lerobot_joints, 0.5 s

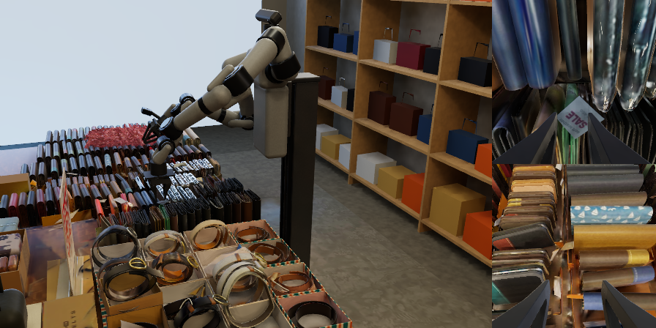R joints 24 19 16 -143 17 65 -5, 492 -279 185, 77 0 -64, 0 -100 0, 44. L joints -63 33 -86 -75 11 31 -47, 506 190 116, 0 0 -100, -100 -2 0, 26. Torso joints 706. Base. Camera 718 1821 830, -29 -89 -34, -95 31 0
{"right_j1.pos": 24.3, "right_j2.pos": 19.3, "right_j3.pos": 16.1, "right_j4.pos": -142.7, "right_j5.pos": 16.9, "right_j6.pos": 65.4, "right_j7.pos": -4.5, "right_grip.pos": 49, "left_j1.pos": -63.0, "left_j2.pos": 33.2, "left_j3.pos": -86.0, "left_j4.pos": -75.1, "left_j5.pos": 10.8, "left_j6.pos": 31.3, "left_j7.pos": -47.3, "left_grip.pos": 29, "t1.pos": 705.7, "forward.pos": 0.0, "left.pos": 0.0, "turn_left.pos": 0.0}

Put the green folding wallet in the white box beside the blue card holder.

{"right_j1.pos": 24.3, "right_j2.pos": 19.3, "right_j3.pos": 16.1, "right_j4.pos": -142.7, "right_j5.pos": 16.9, "right_j6.pos": 65.4, "right_j7.pos": -4.5, "right_grip.pos": 50, "left_j1.pos": -60.6, "left_j2.pos": 31.4, "left_j3.pos": -85.0, "left_j4.pos": -71.7, "left_j5.pos": 9.9, "left_j6.pos": 31.3, "left_j7.pos": -46.2, "left_grip.pos": 30, "t1.pos": 705.7, "forward.pos": 0.0, "left.pos": 0.0, "turn_left.pos": 0.0}
